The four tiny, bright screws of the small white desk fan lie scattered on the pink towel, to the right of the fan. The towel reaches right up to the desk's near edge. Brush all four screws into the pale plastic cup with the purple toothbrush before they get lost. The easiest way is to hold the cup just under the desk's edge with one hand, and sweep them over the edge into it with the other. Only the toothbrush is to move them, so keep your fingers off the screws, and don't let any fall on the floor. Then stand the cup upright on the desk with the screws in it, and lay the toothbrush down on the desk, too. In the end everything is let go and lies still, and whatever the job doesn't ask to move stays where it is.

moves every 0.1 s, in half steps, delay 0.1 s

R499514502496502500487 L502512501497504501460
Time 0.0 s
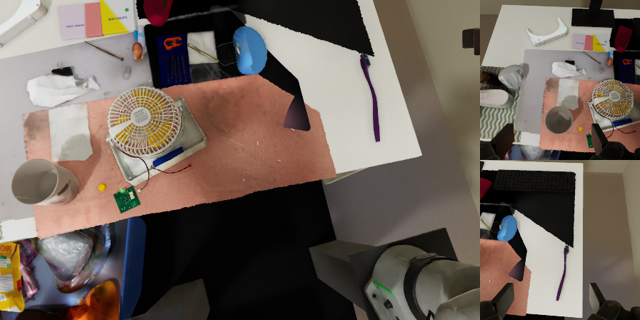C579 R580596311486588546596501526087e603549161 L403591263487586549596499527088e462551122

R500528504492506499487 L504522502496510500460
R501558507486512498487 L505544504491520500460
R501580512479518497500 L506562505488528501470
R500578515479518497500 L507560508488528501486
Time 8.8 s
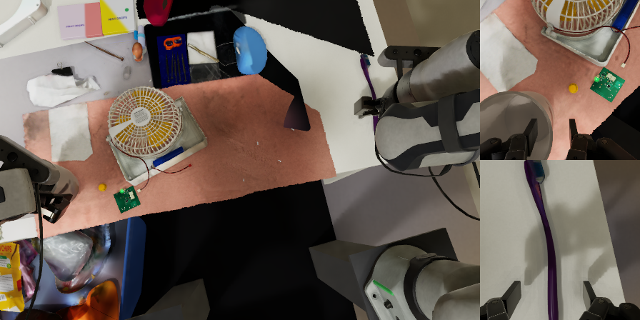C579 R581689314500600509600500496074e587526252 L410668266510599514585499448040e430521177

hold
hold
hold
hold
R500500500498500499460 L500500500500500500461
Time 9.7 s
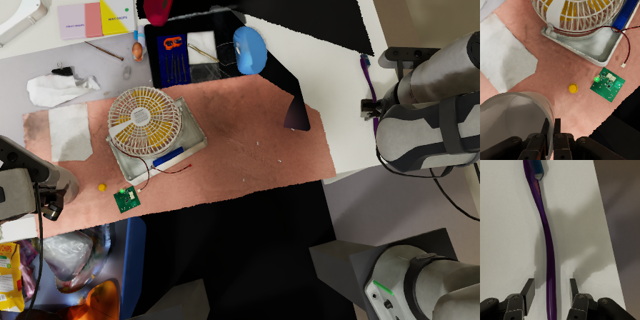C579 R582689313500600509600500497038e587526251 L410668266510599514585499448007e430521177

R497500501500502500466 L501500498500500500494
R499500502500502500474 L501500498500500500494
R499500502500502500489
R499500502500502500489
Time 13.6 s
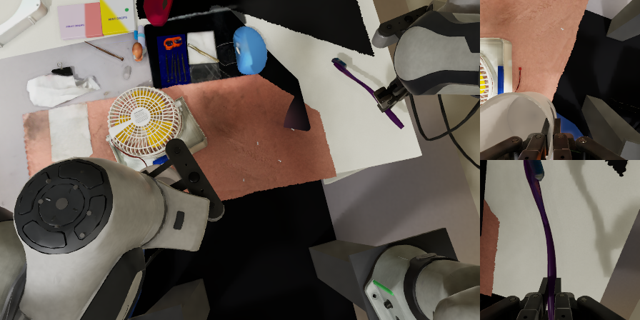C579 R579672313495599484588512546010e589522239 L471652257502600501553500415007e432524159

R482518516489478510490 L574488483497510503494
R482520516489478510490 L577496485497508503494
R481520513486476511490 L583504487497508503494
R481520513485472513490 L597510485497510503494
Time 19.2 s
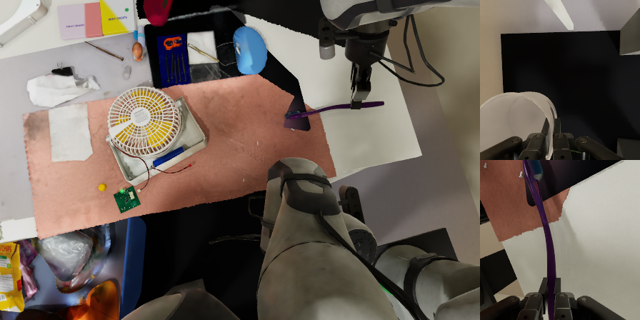C579 R567680316511583445516553583010e579539272 L539718262494598521523522405006e500555216

R500496491
R501498492
R501498492
R502500496
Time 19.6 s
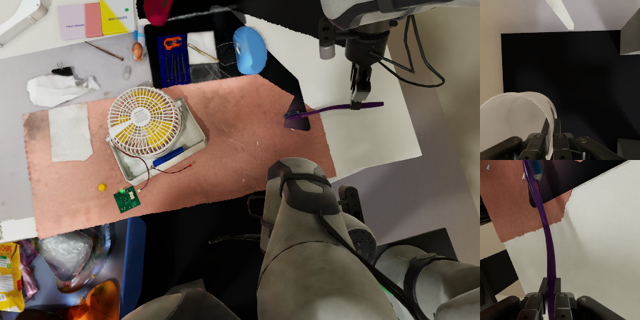C579 R566680316511583445516553583010e579538272 L539718262494598521523522405006e500555216

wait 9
R499502502
R499506502
R499510502
R499512502
R499516502
R499518502499500497490
R499522502
R499524502
R499526502
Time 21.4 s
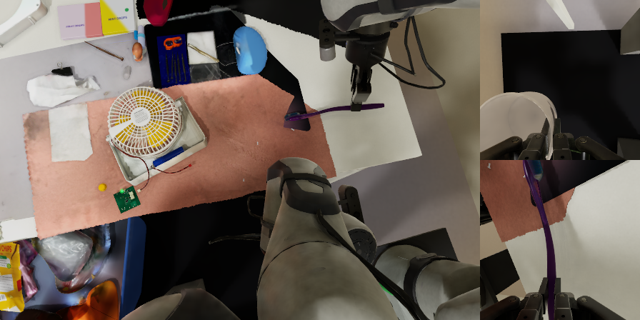C579 R566680315511583445516554583010e580538272 L539718262494597521523522405006e500555216

R500526504
R499526506502498496490
R499526508
R500500500500500500490
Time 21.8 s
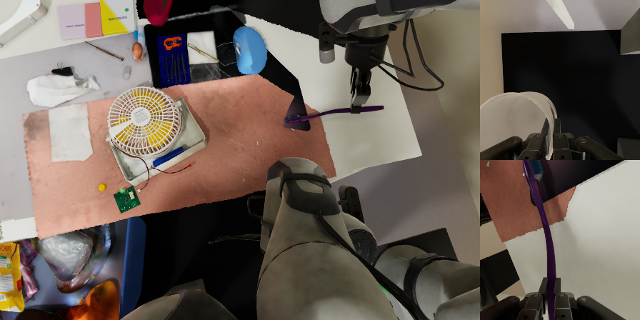C579 R567681314511582444517554582010e579539272 L539717262494597522523522405006e500555216

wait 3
R501502492
R506502483
R507502475
R508502468
R507502466
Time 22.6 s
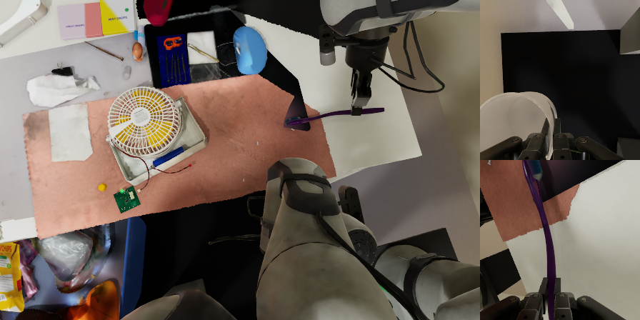C579 R567681312511581443517555582010e580538272 L539717261494598521523522405006e500554216

R506502468
R505502469
R505502469
R504502471
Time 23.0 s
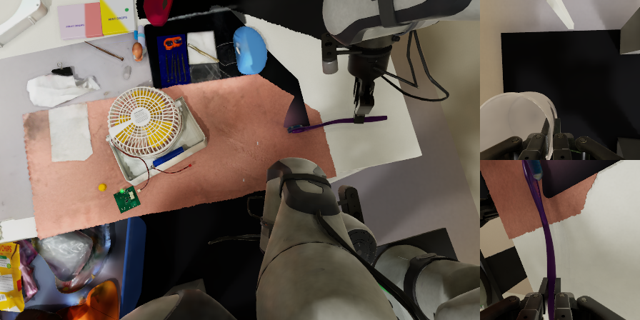C579 R568681308511581442517556581010e580537270 L539717262494598521523522405006e500554216

R504502471
R502504470
R502504470
R502504470
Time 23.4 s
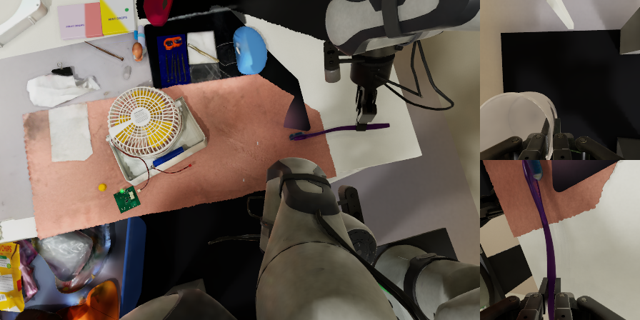C579 R569681303511581442517556581010e580535268 L539717262494598521523522405006e500554216

R502502470
R502502470
R502502470
R502502470
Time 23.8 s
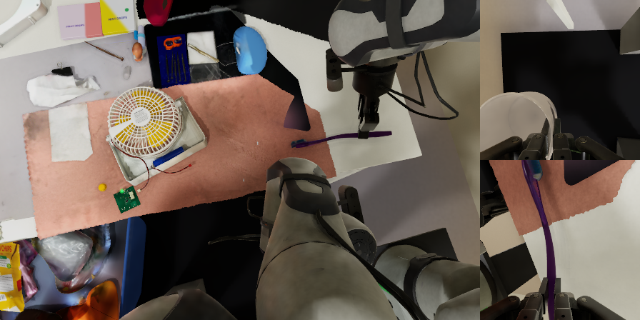C579 R570681299511580442517556581010e581534265 L539717262494598521523522405006e500554216

R502502472
R502502472
R500502471
R500502471
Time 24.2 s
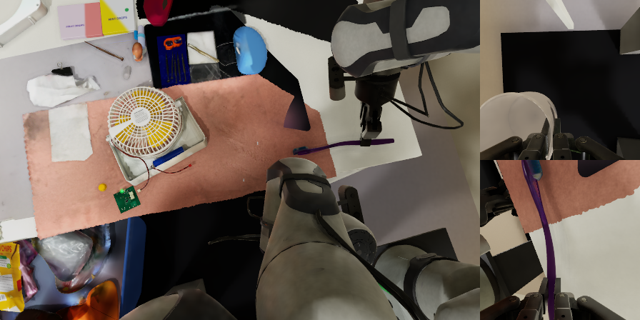C579 R571681295511580442517556581010e581532263 L539717262494598521523522405006e500554216

R501502470
R502502470
R502502472
R502502472506500501490
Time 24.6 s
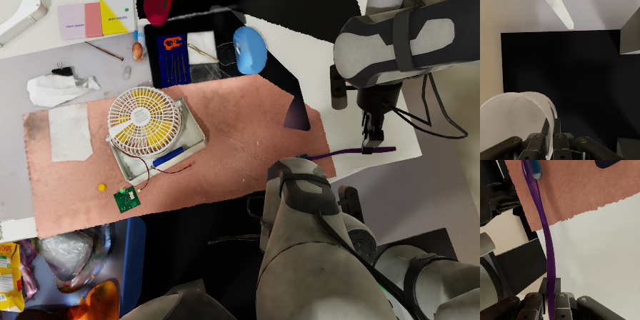C579 R572682290511580442517556581010e582531261 L539717262494598521523522405006e500554216

R500502471506500501490
R500502471506500501490
R500502471506500501490
R502502472506500501490
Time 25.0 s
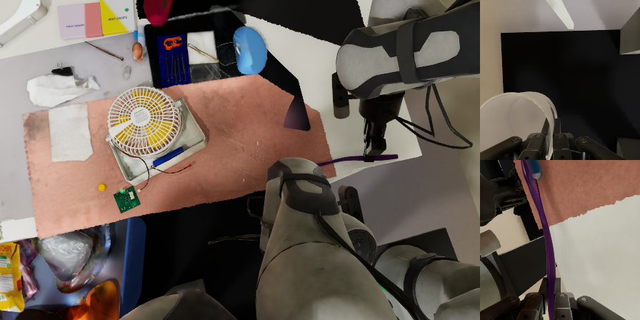C579 R572682286511580442517556581010e582530259 L539717262494598521523522405006e500554216

R502500472506500501490
R502500472506500501490
R500500471506500501490
R500500471506500501490
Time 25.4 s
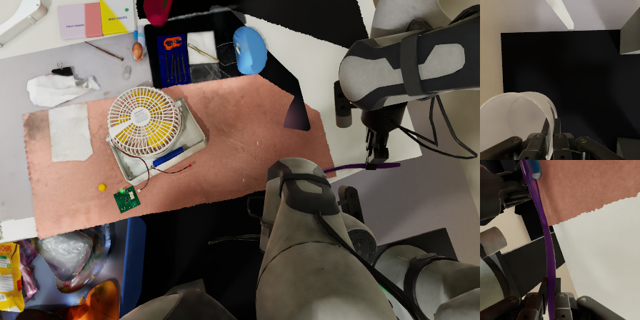C579 R573682281511580441517556581010e582528256 L539717262494598521523522405006e500554216

R499500473506500501490
R501500474506500501490
R501500474506500501490
R499500482506500501490
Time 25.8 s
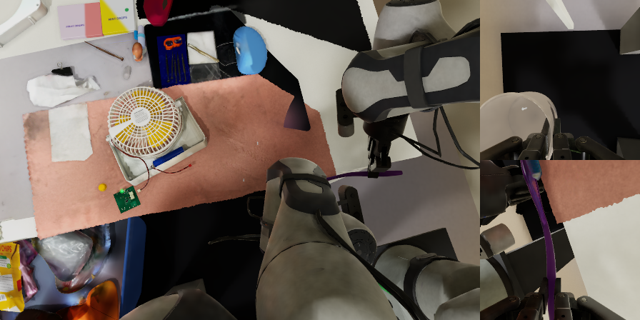C579 R574682277511580441517557581010e583527254 L539717262494598521523522405006e500554216

R496500489506498501490
R495484502508498501490
R492470507508498501490
R479470528507498499490 L493500497
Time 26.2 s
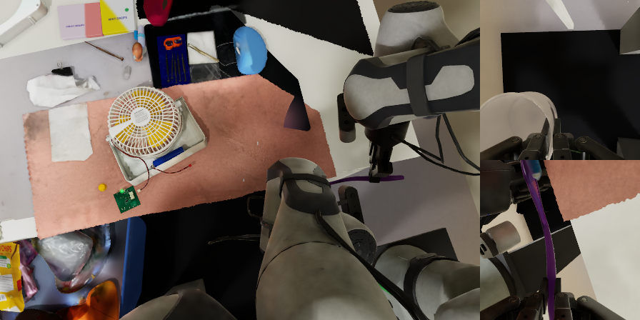C579 R574682275511580442517556581010e583527252 L539717262494598521523522405006e500554216

R463474543505498498490 L483500494
R447480559504496495490 L466500487
R437488570503496493490 L453500483
R441494568501498492490 L449498481
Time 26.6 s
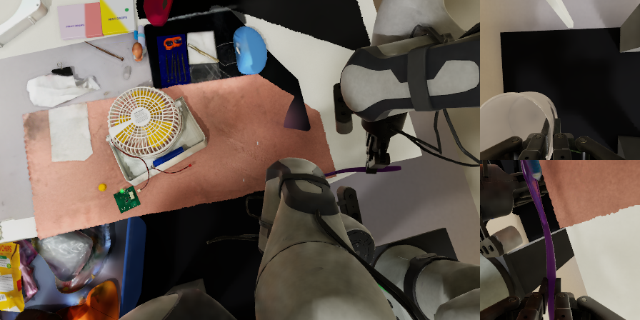C579 R571678281512583445515554583010e583526250 L537718261493598521522522405006e500554216

R446504561500500491490 L458494481
R455512552500500491490 L471492482
R462516544498502490490 L483490484
R467514538498502490490 L489490486
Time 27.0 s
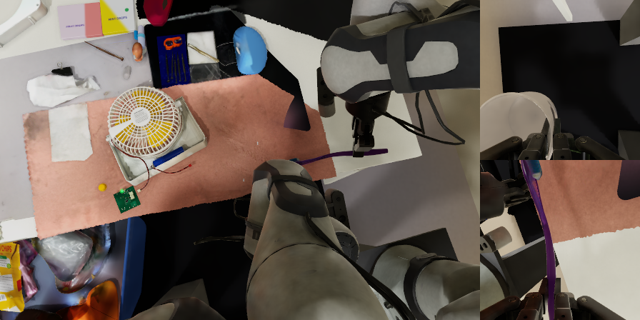C579 R564676289514583447514552584010e581527253 L531719260493598521521522405006e500554215

R474512532498502490490 L490490489
R478510529500500491490 L491492491
R482510525500500491490 L491492491
R486512522500500491490 L494492493
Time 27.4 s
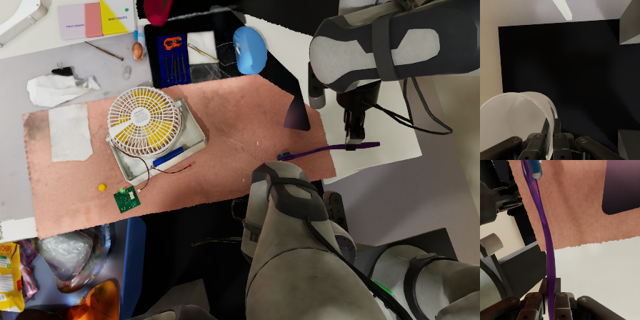C579 R561677292514583446514552584010e579529257 L530718259493598521521522405006e500553214

R488516521500500491490 L496492494
R490520522499500493490 L496492494
R494520519499502493490 L496492494
R494518517500502491490 L496492494
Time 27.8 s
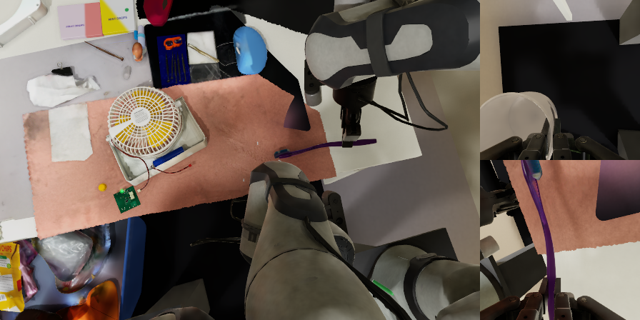C579 R559678294514583446514552584010e578530258 L530718259493598521522522405006e500553213

R496514514500502491490 L498494495
R496512514501500492490 L499496497
R497510512501500492490
R497508512501500492490
